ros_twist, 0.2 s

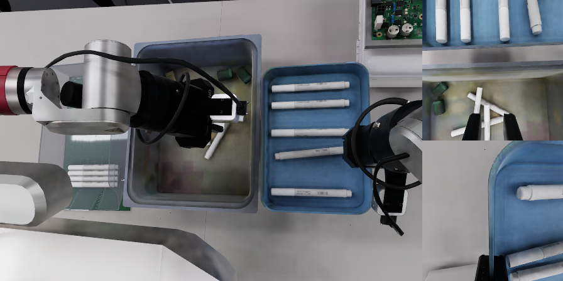R 220 -271 154, -1 23 -97, -4 97 23, 2. L 265 -1 173, 1 -42 -91, -100 -1 -1, 21. Camera 134 -186 856, 13 26 -96, 7 -96 -26

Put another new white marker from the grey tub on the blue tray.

right_twist: {linear: {x: 0.000, y: 0.000, z: 0.000}, angular: {x: 0.00, y: 0.00, z: 0.00}}
right_gripper: {position: 0.000}
left_twist: {linear: {x: 0.021, y: 0.227, z: -0.132}, angular: {x: -0.11, y: 0.00, z: -0.09}}
left_gripper: {position: 0.020}
